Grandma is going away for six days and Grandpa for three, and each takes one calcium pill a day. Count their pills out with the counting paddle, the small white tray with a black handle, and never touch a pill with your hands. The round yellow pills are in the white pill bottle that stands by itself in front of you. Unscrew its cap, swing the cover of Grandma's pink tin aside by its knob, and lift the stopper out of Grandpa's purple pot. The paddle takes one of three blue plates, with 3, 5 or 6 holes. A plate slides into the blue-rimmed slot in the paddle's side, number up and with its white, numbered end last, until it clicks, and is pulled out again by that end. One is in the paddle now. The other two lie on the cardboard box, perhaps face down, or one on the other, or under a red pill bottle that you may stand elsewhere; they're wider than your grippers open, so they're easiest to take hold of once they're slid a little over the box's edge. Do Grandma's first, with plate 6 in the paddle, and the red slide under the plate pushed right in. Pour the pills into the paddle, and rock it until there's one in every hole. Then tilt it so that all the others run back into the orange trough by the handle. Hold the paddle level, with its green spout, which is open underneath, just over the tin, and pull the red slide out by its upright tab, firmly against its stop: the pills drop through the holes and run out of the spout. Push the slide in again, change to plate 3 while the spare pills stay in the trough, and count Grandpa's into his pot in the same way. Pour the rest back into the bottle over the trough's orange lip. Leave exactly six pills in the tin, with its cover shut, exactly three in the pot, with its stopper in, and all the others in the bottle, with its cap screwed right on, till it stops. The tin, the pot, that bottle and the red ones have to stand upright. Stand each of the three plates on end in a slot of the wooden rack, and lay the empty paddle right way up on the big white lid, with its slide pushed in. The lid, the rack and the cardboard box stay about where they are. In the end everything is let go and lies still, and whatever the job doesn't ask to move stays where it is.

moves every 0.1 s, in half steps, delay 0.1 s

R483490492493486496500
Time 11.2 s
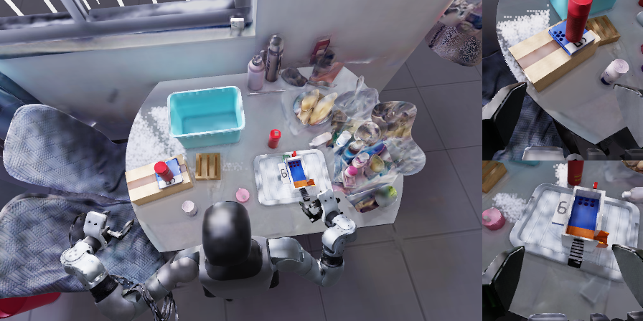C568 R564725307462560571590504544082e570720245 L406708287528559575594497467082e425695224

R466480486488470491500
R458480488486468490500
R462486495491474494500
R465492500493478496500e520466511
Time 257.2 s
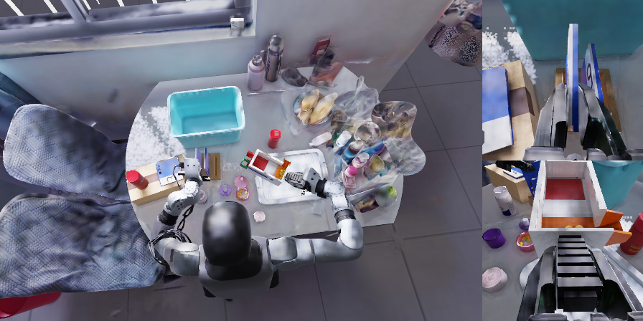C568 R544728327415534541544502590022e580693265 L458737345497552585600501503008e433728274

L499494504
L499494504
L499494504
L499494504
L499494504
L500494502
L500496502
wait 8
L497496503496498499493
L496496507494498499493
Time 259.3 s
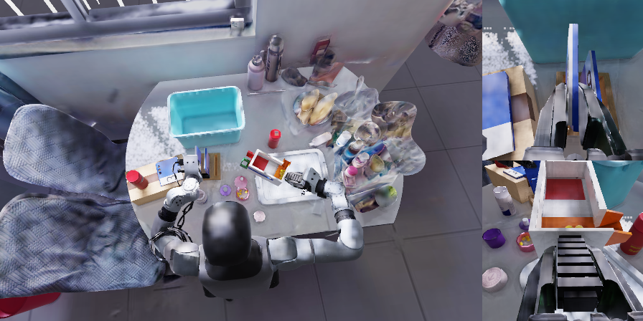C568 R544728327415534541544502590022e580693265 L458735347497554584600500504008e434726277

L496504501
L499504498
hold
hold
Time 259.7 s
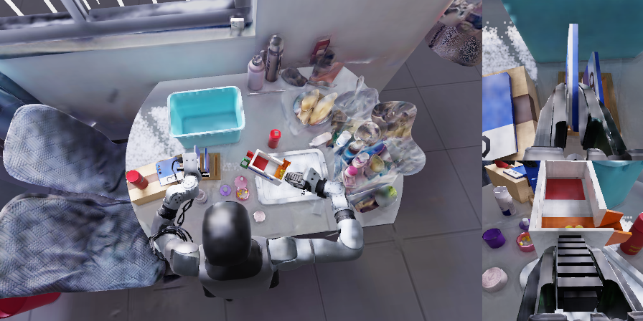C568 R544728327415534541544502590022e580693265 L457735347496556583600501505008e434725278

hold
L499506498
L499510498
L499514498
L498512500
L500512500
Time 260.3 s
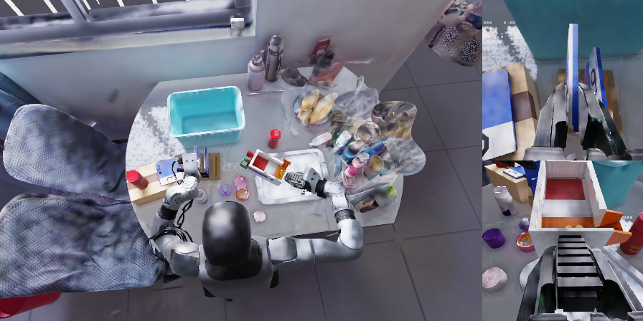C568 R544728327415534541544502590022e580693265 L457737347496557582600500505008e434726277

L502512500
L500514500
L500514500
L500510500
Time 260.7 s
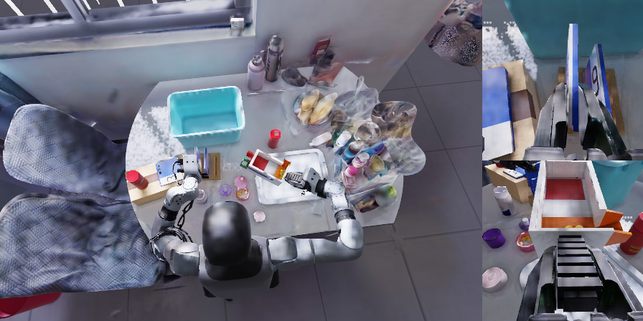C568 R544728327415534541544502590022e580693265 L457739347496557582600500504008e434726276

L500506500
L500504500
L500504498
L500504498
L500504498
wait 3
L501504494
L500504490
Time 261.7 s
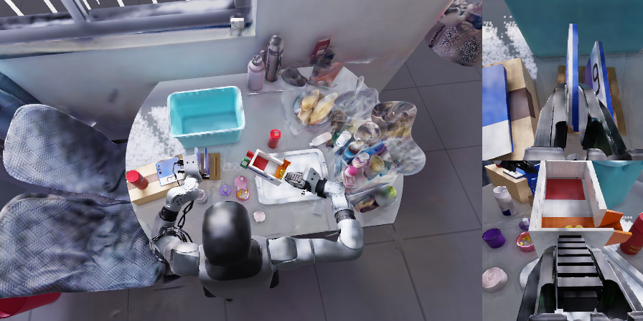C568 R544728327415534541544502590022e580693265 L457740347496557582600500504008e434727276

L501508494496502499493
L500508500492502500493
L498512508486500499493
L498514508484500500493
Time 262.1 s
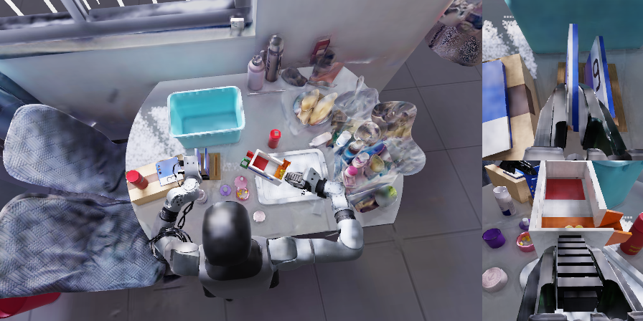C568 R544728327415534541544502590022e580693265 L457740346497558581600500504008e434727276

L501518506485500501493
L499520504488502499493
L500518502492500500493
L499516504492500500493
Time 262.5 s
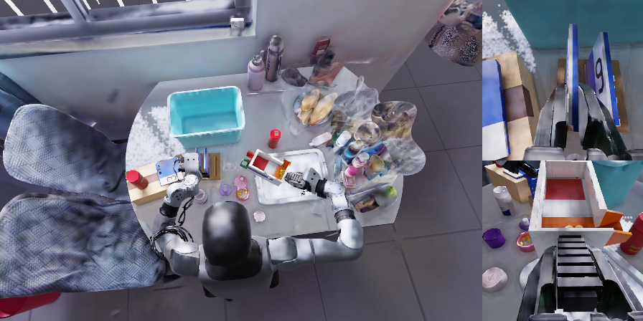C568 R544728327415534541544502590022e580693265 L457743347497564577600500504008e435726279

L501512504494500501493
L501512504494502501493
L500508502
L500504502
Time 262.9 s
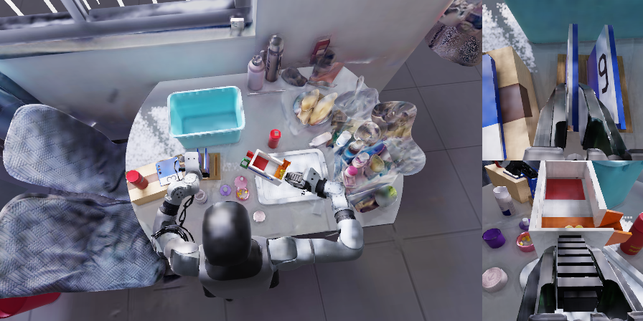C568 R544728327415534541544502590022e580693265 L457745348497567574600500504008e435725280

hold
hold
L500502500500500500519
L498502500500500502519
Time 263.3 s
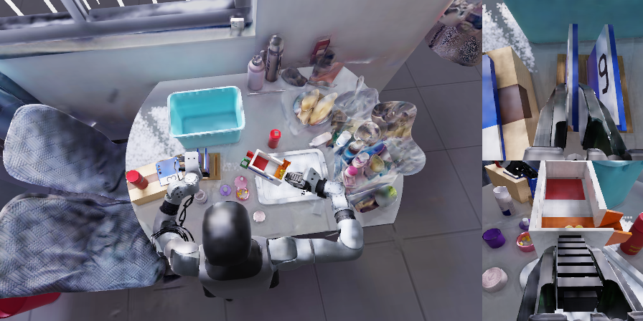C568 R544728327415534541544502590022e580693265 L457745348497567574600500504010e435725280

L500500500500500500514
hold
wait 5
L498464475501502496500
L498426450504502493500
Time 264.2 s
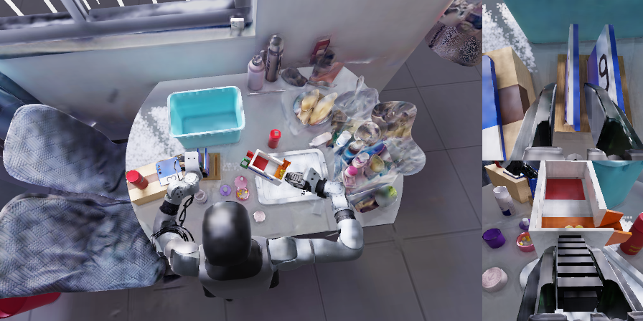C568 R544728327415534541544502590022e580693265 L456745348497567574600500504025e435725279

L495416445515510481500
L493432453524514471500
L483446461530516468500
L484442465534520469500
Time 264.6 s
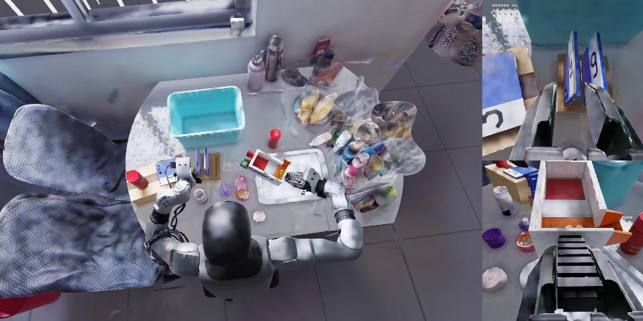C568 R544728327415534541544502590022e580693265 L454734339508561579599489499025e430725272

L479442466539520476500e495522429
L476446465541522485500e505526429
L475458461540522495500
L471468460540524506500
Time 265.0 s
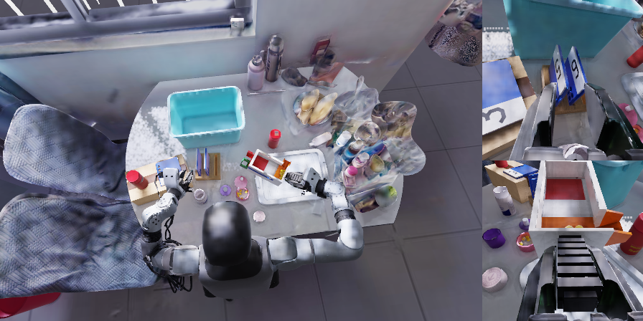C568 R544728327415534541544502590022e580693265 L452727332528541587595474482025e429729258

L475478461537524515540
L476482465538522522540
L481492469534520529540
L482498471531520534523
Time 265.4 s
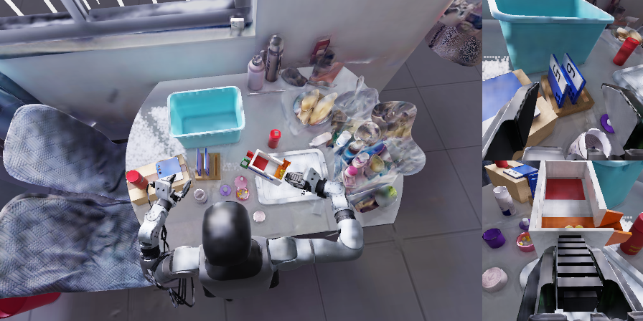C568 R544728327415534541544502590022e580693265 L448724325538525589592486464065e430730245

L485504476527520540511
L489510477523518541500
L490518481519516542500
L490522481516514543500
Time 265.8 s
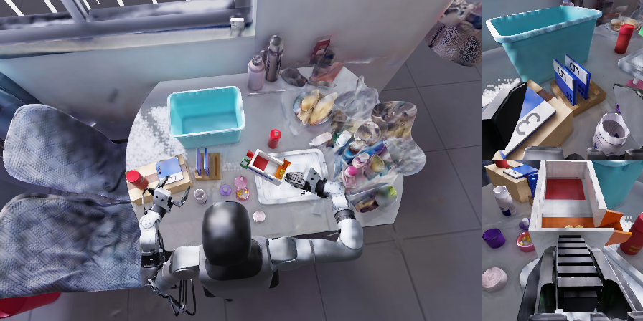C568 R544728327415534541544502590022e580693265 L446724321543519588588512454081e432729237

L489526485512512544500
L489528485509512546500
L490530489507512547500
L490530489505510547500
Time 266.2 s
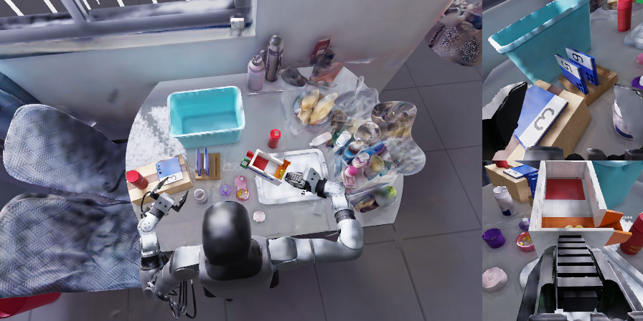C568 R544728327415534541544502590022e580693265 L444727319545522587578538450081e432728235

L489532493503508548500
L487532493501506548500
L486532497496506549500
L486532499494504548500
